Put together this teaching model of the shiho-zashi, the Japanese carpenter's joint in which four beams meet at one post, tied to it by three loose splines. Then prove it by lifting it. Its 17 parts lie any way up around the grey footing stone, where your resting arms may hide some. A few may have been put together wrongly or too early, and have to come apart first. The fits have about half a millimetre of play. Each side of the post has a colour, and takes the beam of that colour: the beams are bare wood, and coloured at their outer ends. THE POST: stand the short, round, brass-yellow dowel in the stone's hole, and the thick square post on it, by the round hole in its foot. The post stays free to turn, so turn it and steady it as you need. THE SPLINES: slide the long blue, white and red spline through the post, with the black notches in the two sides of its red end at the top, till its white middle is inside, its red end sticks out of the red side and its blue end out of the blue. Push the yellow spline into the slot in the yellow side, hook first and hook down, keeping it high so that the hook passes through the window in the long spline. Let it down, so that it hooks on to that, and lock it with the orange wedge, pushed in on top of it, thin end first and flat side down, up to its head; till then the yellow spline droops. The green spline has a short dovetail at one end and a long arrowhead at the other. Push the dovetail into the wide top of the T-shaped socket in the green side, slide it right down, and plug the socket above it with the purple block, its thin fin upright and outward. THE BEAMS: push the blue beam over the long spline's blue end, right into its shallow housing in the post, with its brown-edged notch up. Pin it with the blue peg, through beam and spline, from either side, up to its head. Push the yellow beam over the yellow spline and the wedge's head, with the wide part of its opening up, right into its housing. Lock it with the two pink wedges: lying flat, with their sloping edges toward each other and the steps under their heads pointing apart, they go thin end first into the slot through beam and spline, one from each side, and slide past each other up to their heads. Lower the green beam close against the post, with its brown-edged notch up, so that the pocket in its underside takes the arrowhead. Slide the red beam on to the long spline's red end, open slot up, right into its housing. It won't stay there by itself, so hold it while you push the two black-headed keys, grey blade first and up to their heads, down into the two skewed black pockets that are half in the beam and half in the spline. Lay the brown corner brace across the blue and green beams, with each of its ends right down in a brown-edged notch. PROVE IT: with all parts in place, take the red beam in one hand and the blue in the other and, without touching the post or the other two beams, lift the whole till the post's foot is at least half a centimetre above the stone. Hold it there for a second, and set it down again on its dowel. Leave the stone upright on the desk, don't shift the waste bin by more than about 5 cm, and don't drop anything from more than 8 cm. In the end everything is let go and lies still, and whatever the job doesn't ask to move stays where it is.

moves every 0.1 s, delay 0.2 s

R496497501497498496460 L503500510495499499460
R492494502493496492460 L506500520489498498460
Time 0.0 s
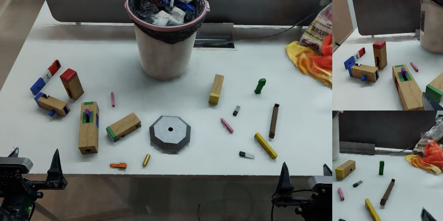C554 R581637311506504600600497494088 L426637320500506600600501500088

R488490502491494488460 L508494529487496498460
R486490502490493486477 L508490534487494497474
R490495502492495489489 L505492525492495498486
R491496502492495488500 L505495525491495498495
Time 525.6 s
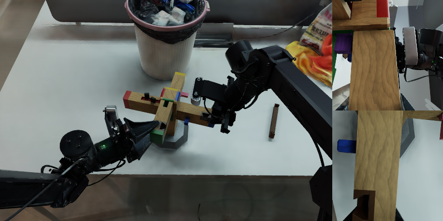C554 R533646349465593509526500597032 L497634334587500550499400500044

hold
hold
hold
hold
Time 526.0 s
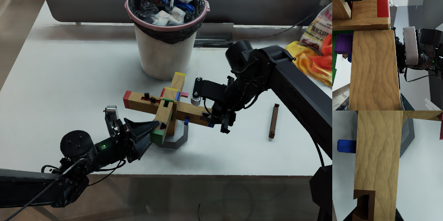C554 R533646349465593509526500597032 L497634334587499550499400500044

hold
hold
L499502501
L499503501
L500504500
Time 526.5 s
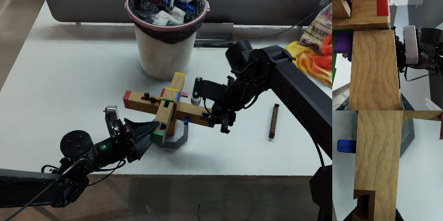C554 R533646349465593509526500597032 L497634334587499549499400500044

L500504499
L500505499
L500505500
L500503500
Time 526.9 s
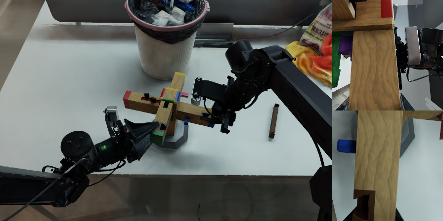C554 R533646349465593509526500597032 L497635334587499550499400499044

L500502499
hold
hold
hold
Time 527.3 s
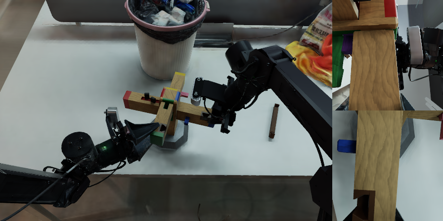C554 R533646349465593509526500597032 L497636334587499549499400499044

hold
L500503500
L500505501
L500507501
L500507501
L500506501
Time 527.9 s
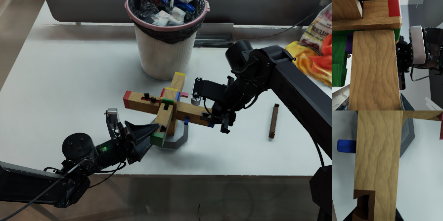C554 R533646349465593509526500597032 L497637334587499549499400500044

L500504501
L499504501
L499504500
L500504500
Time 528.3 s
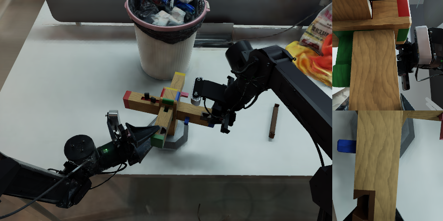C554 R533646349465593509526500597032 L497640334587499549499400500044

L500504500
L500504500
L500502500
hold
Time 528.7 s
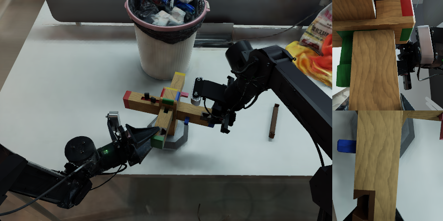C554 R533646349465593509526500597032 L497641334587499549499400499044

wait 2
L499503500
L499505500
L499508500
L499509500
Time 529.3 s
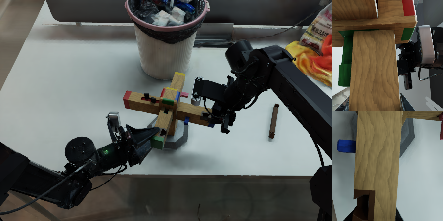C554 R533646349465593509526500597032 L497641334587499549499400499044

L499508500
L499507500
L499507500
L499507500
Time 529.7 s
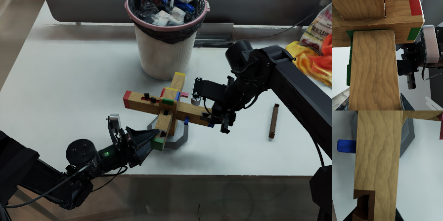C554 R533646349465593509526500597032 L497644334587498549499400499044

L500505500
L500504500
L500502500
hold
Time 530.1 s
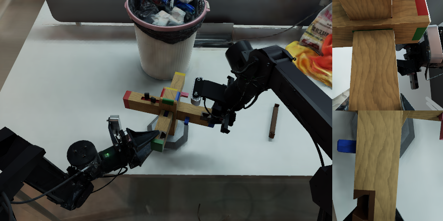C554 R533646349465593509526500597032 L497645334587499549499400499044

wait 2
L499500500
L499499500500501501490
L499499500500501501528
L499500500500501501528
L500500500500501501520
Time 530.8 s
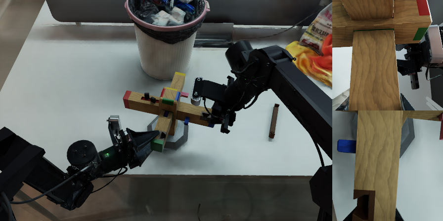C554 R533646349465593509526500597032 L497645334587499549500400499047

hold
hold
hold
hold
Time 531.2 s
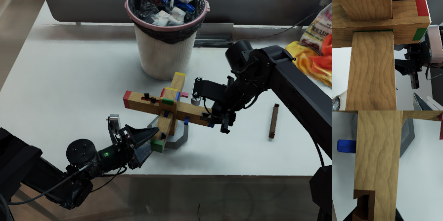C554 R533646349465593509526500597032 L497645334587500549500400499070

hold
hold
L487500492
L474501484
L472495476
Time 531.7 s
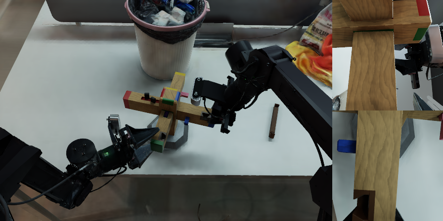C554 R533646349465593509526500597032 L496645334588500548501400499070

L478487472
L484486474
R501500502500498500490 L488492477
R501500504500496500490 L490495480
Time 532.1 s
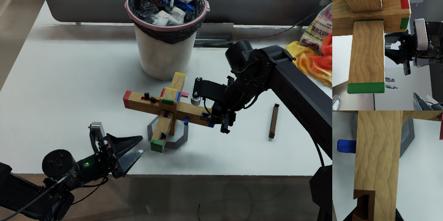C554 R533646349465593509526500597032 L486642326587499549500400498070

R501500505500495500490 L492496482
R500500503500496500490 L496500490
R501500506500493500490 L499503496
R501500509500490500490 L500503499
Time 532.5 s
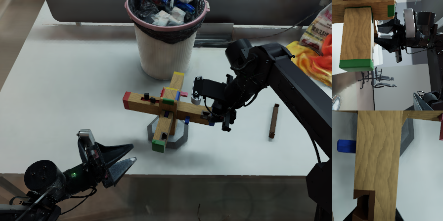C554 R533646351466594508522500598032 L482638319588498548500400497070

R501500508500491501490 L500502500
R500500506500492501490 L500502500
R500500507500492500490 L500502500
R500500507500492500490 L500502500
